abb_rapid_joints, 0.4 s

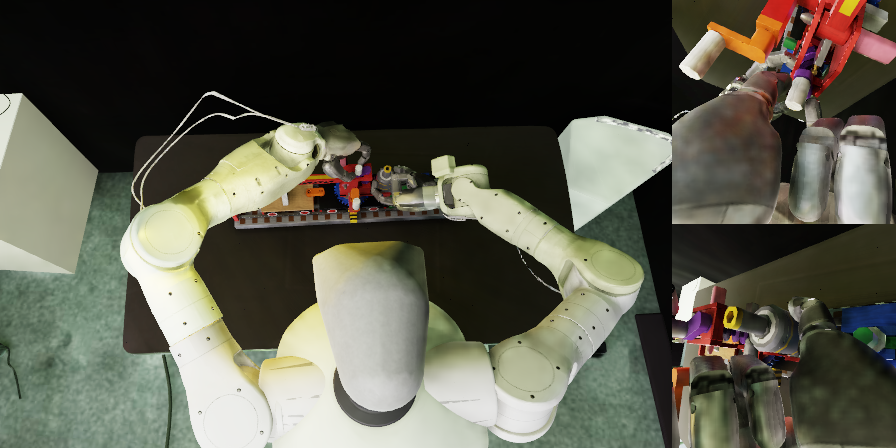R joints 68 -50 6 88 128 -42 -16, 504 -88 163, 81 48 -35, 51 -86 0, 50, tips -37 -66 203, -33 -124 202, -15 -76 99, 4 -80 92, 22 -87 79. L joints 114 -26 -37 83 -69 7 8, 498 -13 224, -19 -29 -94, 84 -55 0, 25, tips -34 87 194, -32 119 193, -12 79 97, 5 80 91, 24 86 80. Camera 3 52 1301, 32 -1 -95, -7 -100 -1
T_ROB_R: MoveAbsJ [67.7,-49.9,5.5,87.8,127.6,-42.5,-15.8], vmax, fine, tool0;
T_ROB_R: g_MoveTo 50.4;
T_ROB_R: Set_thumb [-36.9,-66.0,202.9];
T_ROB_R: Set_index [-33.0,-123.8,202.2];
T_ROB_R: Set_middle [-15.5,-75.7,99.4];
T_ROB_R: Set_ring [3.7,-80.2,92.1];
T_ROB_R: Set_little [22.1,-87.1,79.0];
T_ROB_L: MoveAbsJ [114.2,-25.6,-36.7,82.7,-69.1,6.6,7.8], vmax, fine, tool0;
T_ROB_L: g_MoveTo 25.3;
T_ROB_L: Set_thumb [-33.7,86.9,193.9];
T_ROB_L: Set_index [-31.6,119.1,192.9];
T_ROB_L: Set_middle [-12.3,79.2,97.3];
T_ROB_L: Set_ring [5.3,80.3,91.2];
T_ROB_L: Set_little [24.5,85.6,80.4];

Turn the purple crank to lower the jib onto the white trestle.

T_ROB_R: MoveAbsJ [68.0,-51.1,5.7,89.3,127.9,-43.0,-15.6], vmax, fine, tool0;
T_ROB_R: g_MoveTo 55.6;
T_ROB_R: Set_thumb [-37.4,-64.7,203.1];
T_ROB_R: Set_index [-33.6,-125.3,202.5];
T_ROB_R: Set_middle [-15.4,-75.6,99.5];
T_ROB_R: Set_ring [3.8,-80.2,92.2];
T_ROB_L: MoveAbsJ [115.2,-26.2,-36.5,83.1,-68.9,7.5,8.2], vmax, fine, tool0;
T_ROB_L: g_MoveTo 30.2;
T_ROB_L: Set_thumb [-34.3,85.8,194.4];
T_ROB_L: Set_index [-32.1,120.6,193.5];
T_ROB_L: Set_middle [-12.2,79.1,97.4];
